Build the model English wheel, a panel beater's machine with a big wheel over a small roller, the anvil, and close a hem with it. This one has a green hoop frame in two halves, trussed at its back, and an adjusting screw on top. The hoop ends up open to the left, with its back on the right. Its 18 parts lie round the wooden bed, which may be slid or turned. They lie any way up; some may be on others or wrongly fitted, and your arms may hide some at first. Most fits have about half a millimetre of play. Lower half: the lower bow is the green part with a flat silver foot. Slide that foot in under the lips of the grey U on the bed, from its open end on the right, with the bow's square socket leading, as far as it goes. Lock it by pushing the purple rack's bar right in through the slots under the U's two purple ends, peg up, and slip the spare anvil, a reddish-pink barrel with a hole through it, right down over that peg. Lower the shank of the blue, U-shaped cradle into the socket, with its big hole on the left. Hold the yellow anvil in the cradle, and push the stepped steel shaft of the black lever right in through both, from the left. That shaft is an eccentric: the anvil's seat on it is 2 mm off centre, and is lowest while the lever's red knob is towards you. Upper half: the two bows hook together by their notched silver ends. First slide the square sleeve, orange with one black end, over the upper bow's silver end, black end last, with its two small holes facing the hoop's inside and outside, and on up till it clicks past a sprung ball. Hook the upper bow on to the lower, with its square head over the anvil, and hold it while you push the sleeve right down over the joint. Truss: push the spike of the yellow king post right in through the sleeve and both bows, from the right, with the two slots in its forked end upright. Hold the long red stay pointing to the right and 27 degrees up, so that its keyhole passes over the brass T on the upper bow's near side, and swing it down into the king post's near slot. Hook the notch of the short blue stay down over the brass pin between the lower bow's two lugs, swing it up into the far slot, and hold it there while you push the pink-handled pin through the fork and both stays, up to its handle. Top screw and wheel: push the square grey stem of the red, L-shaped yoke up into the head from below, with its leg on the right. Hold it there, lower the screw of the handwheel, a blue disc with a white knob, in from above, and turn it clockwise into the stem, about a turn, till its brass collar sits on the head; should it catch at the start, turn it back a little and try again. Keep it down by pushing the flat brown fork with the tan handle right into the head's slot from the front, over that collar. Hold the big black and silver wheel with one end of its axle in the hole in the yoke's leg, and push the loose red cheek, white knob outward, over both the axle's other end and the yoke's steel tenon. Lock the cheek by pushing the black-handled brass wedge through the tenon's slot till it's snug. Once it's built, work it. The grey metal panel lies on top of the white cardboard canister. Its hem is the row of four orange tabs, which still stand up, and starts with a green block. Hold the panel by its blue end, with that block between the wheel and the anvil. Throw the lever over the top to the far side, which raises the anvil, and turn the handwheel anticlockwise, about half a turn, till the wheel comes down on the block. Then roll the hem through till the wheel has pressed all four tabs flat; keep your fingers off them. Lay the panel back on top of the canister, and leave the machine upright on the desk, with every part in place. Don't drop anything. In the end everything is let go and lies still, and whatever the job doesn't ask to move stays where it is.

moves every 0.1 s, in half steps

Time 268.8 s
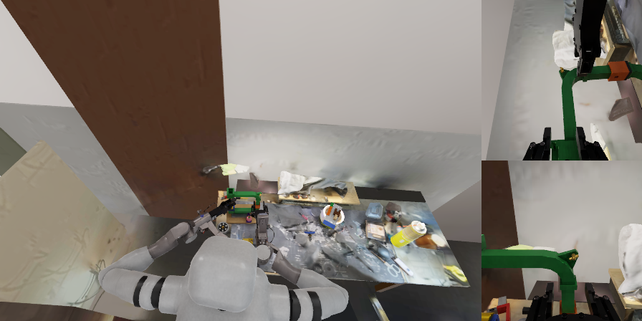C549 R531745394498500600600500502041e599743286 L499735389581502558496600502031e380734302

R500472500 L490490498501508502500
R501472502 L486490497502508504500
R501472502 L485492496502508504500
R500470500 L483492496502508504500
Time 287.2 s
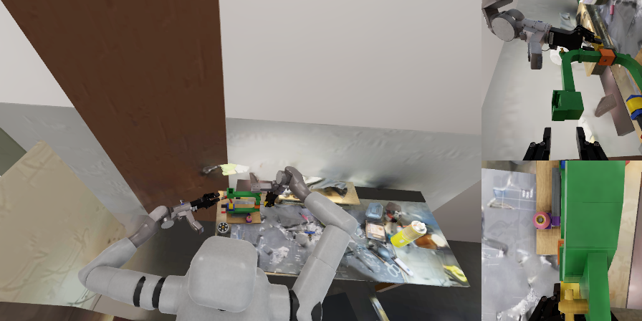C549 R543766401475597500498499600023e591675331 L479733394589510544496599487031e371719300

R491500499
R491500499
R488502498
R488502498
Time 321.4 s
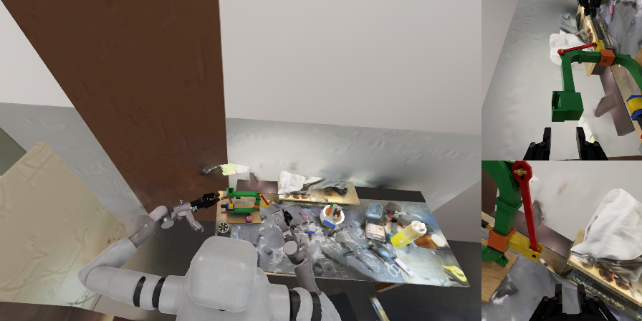C549 R562758388496538592587457522019e594745253 L479733394589510544496599487031e371719300

R526502500488498498500
R527508497487496499500
R530502500486496497500
R532508499484496498500
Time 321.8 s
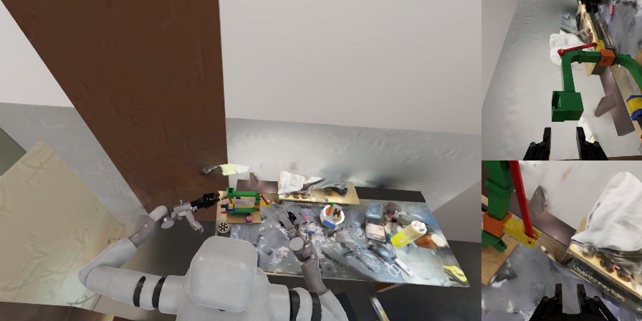C549 R566761387493548587586459530019e598742254 L479733394589510544496599487031e371719300

R526500504490496498500
R528504503490498498506
R527508502487496499506
R531508502486496497500
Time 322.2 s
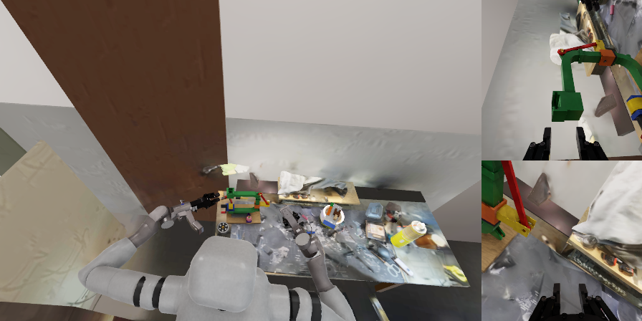C549 R571763387490557582585462536024e602739257 L479733394589510544496599487031e371719300

R534506503486496497500
R525504502488498498500
R528504503490498498500
R526508504487496499500
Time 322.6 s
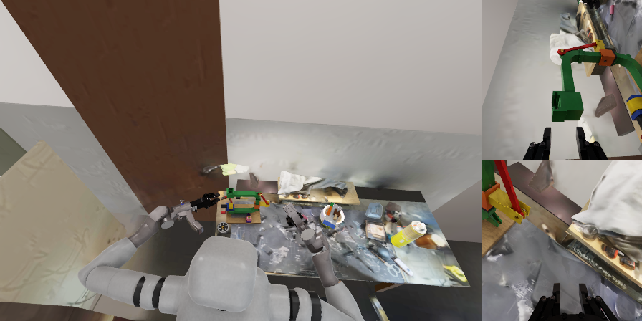C549 R576765386488564576584465542024e607735260 L479733394589510544496599487031e371719300

R533508506487496499500
R531506506487496499500
R526506504488498498500
R524506505488498498500
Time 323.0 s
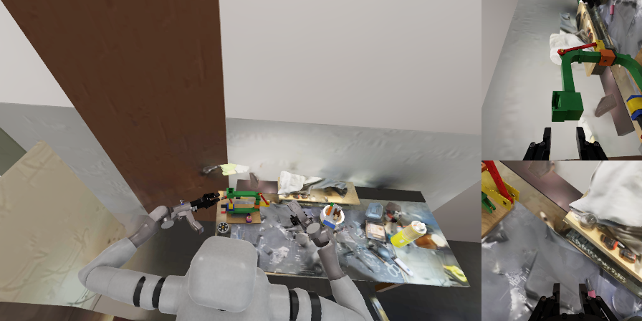C549 R581767387487572569582469548024e611730264 L479733394589510544496599487031e371719300

R525510502487496499500
R530508505486496497500
R530510505486496497500
R525506507488496498500
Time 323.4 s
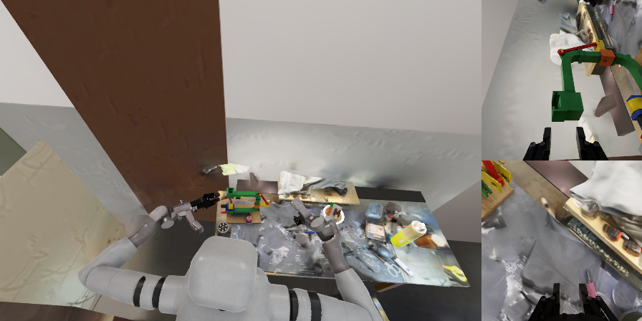C549 R586770387485579560580474554024e615725269 L479733394589510544496599487031e371719300

R525506507488496498506
R525508507487496499506
R529510507487496499500
R530508509487496499500
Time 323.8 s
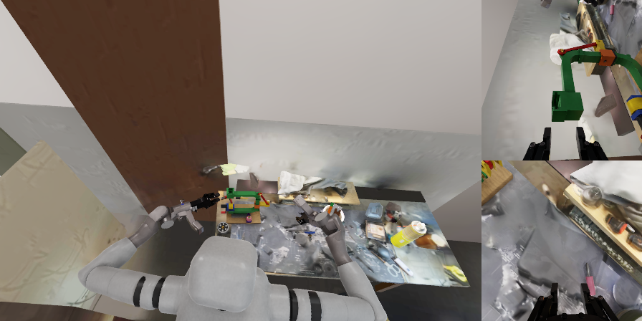C549 R590773387483585551578480559029e617721274 L479733394589510544496599487031e371719300

R525506509490498498500
R524504511490498498500
R525510509487496499500
R529508512487496499500
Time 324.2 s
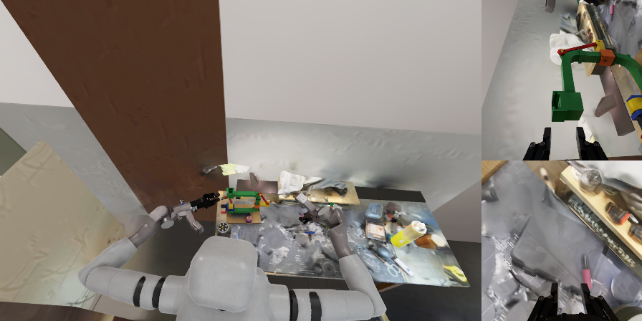C549 R595776388483589542576485563029e617719280 L479733394589510544496599487031e371719300

R527508512487496499500
R520506511489496500500
R518506512491498499500
R520508511490498498500
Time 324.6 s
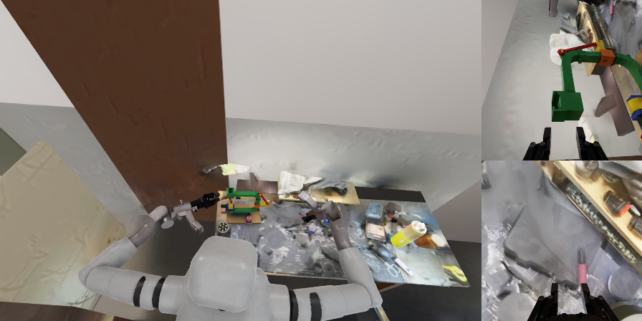C549 R599779389482593533574491566029e616718287 L479733394589510544496599487031e371719300

R517510510489496500500
R515508511489496500500
R515506511491498499500e499482529
R513504510494498501500e501480523
